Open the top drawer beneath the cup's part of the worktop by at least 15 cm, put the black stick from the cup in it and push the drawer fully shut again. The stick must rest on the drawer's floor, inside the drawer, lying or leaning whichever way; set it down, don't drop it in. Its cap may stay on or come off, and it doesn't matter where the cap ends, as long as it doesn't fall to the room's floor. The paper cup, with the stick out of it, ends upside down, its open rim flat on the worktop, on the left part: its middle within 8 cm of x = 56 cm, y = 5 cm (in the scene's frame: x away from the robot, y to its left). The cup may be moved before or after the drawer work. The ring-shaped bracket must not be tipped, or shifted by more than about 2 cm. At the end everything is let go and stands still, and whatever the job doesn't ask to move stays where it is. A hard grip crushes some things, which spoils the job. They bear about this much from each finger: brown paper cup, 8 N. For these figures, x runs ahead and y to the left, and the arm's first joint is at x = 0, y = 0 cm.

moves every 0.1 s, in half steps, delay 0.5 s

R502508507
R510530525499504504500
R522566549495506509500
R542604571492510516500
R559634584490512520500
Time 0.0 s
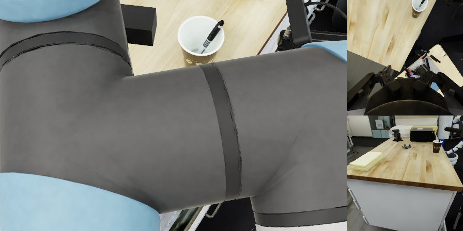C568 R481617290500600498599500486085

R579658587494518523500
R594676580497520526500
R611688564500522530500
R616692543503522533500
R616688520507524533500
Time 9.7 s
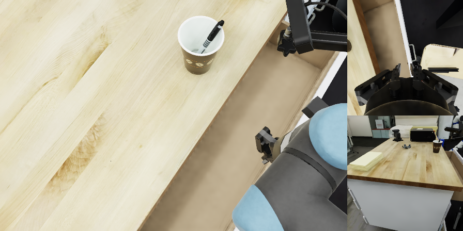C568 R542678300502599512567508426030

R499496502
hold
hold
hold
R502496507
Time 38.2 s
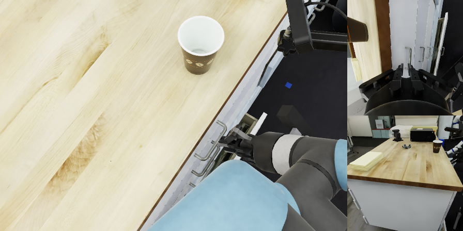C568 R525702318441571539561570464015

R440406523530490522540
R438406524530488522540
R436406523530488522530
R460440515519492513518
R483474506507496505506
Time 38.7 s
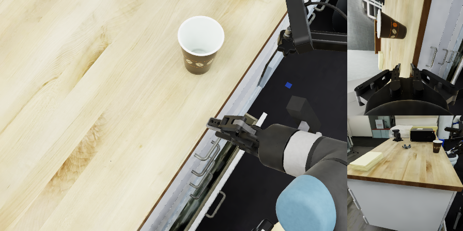C568 R516678320427549548549586487043

hold
hold
hold
hold
R496496500504500500500
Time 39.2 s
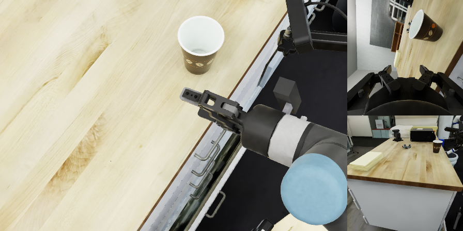C568 R505663324418530549537593505085

R485482507513498500500
R469464514525498501500
R452446521540498500500
R438432524551502500500
R430418523560504499500
R425408519566506499500
R427400512571510499500
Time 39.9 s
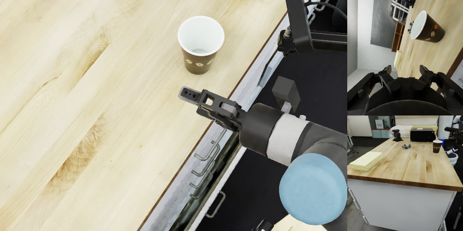C568 R503660325418526550537592512085

R428396503571516499500
R436396493568520500500
R447400487567524497500
R458406480562526500500
R469414476556530499500
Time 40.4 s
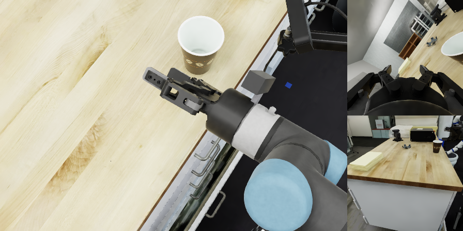C568 R488640330420500560539576552085

R476428472547530500500
R485440471539528499500
R491456473530524498500
R497468480522518499500
R499484487513512500500
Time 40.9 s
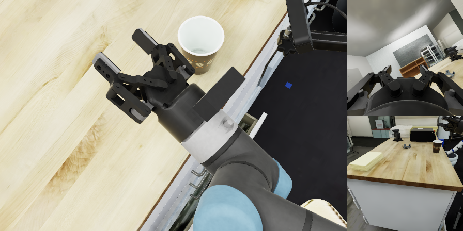C568 R476617327432468566552542574085

R500496494504506500500
R499504497
R500506500
hold
hold
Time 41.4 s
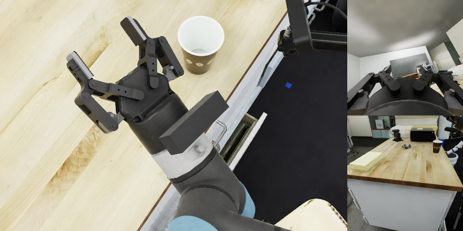C568 R474606322444452567565524572085

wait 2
R504504506499502502500
R516516519497510503500
R530532539494520504500
R547554558489530502500
R558578573483540500500
R569602579477546494500
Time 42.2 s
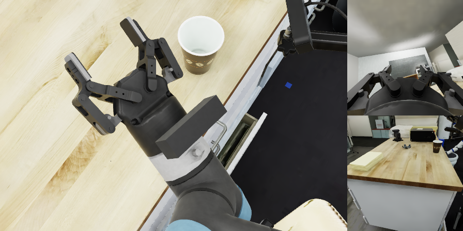C568 R474607322444452568566524571085

R574628576471552487500
R577648569463552480500
R575664556457552473500
R571668539454546468500
R563666519454540464500
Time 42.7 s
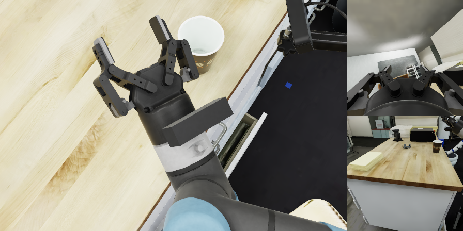C568 R485621335464460584581531549085

R554652503456532464500
R545630493459526466500
R534598489467518473500
R520558492479510482500
R508524496492504493500
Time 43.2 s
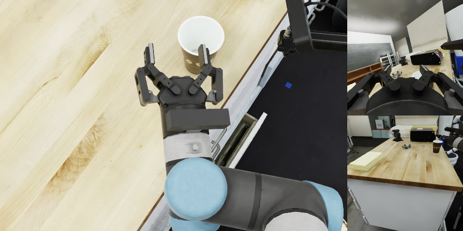C568 R502658346496495600598520505085

hold
hold
hold
hold
hold
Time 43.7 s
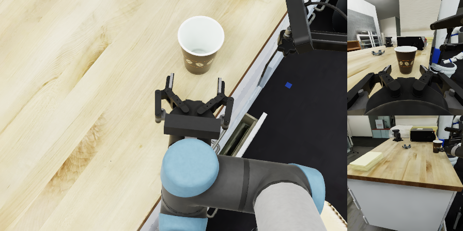C568 R509678344511518598599500489085

hold
R503504531
R510522593
R516546647
R516550634
R510530572
R503508520
hold
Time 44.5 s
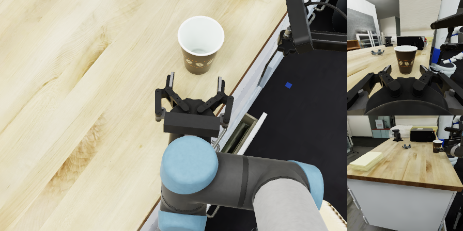C568 R510679350511517598599500489085

hold
hold
R500498500500500500482
R500498500500500500482
R500500500500500500485
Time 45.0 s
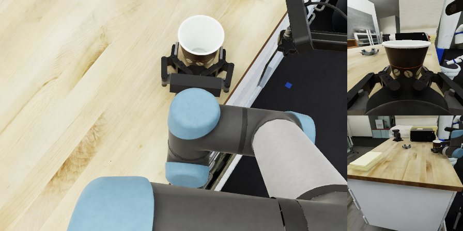C568 R512686367511517598599500489085

hold
hold
hold
hold
hold
hold
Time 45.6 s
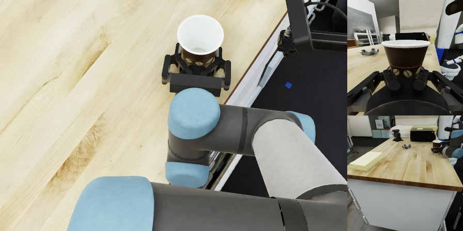C568 R512686367511517598599500489067

hold
R500492500
R500484500
R500458500500500504500
R500438500501500509500
R500408500504502518500
R502396501504506525500
R502402501503506531500
R502416501505506534500
R502454501503504520500
R502478501503502510500
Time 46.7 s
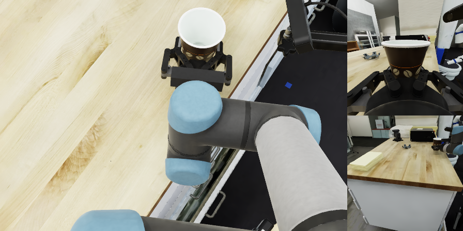C568 R511676367510518598599505489067

hold
hold
hold
hold
R479502499499498504500
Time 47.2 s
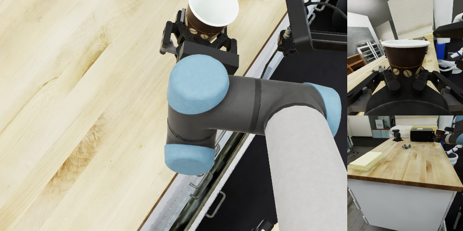C568 R512661367511518598596524485067

R420506496500488513500
R340512488498476527500
R270518470498464540500
R232522446493458547500
R222526421489456547500
R245524406484460543500
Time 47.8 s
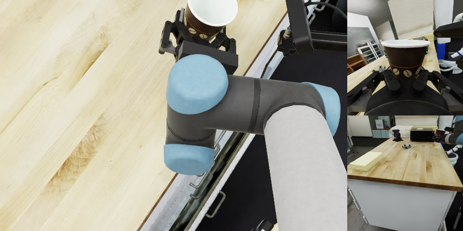C568 R507661367508518598595527487067

R292520406485466535500
R367514432489478524500
R440508467496490511500
R484504492
hold
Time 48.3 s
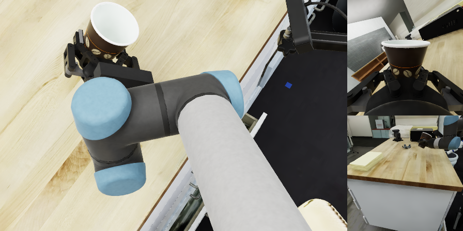C568 R451666353471520594581558512067

R496504499
R498504499
R498504499
hold
hold
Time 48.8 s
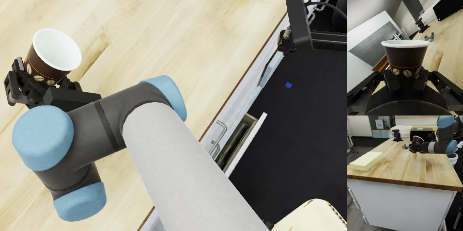C568 R435667345461520590573566517067

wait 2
R500500500484508532500
R500500500469514567500
R500500500454522602500
R500500500453526610500
R500498500449528615500
R502498501449528615500
R502500501448526617500
R502498501449528615500
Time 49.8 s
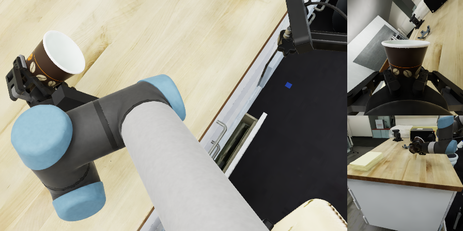C568 R434667345460521589547588500067

R502498501449528615500
R502498501449528615500
R502498501449528615500
R502498501449526615500
R502500501468518574500
